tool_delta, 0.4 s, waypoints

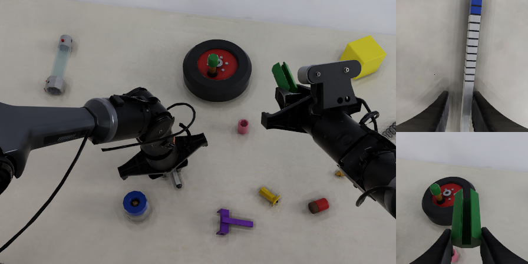R 155 550 380, -31 49 81, 95 14 27, 27. L -56 707 313, 9 99 10, 93 -12 36, 22. Camera 722, 0 87 49, 100 0 0

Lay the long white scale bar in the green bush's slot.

R500500500500500502473 L500505500498501500478
